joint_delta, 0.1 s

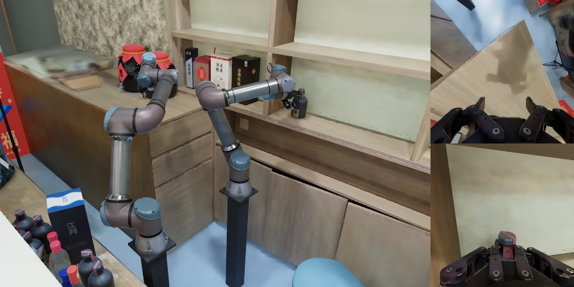R joints 325 -112 101 25 62 -6, -35 -807 484, -10 -97 -21, -99 11 0, 29. L joints 40 -63 48 -103 -80 -15, 640 -179 453, 43 -24 -87, 53 85 2, 88. Camera -1034 904 1119, 63 -62 -46, -70 -71 0

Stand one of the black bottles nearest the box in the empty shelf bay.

R512502511487510505471
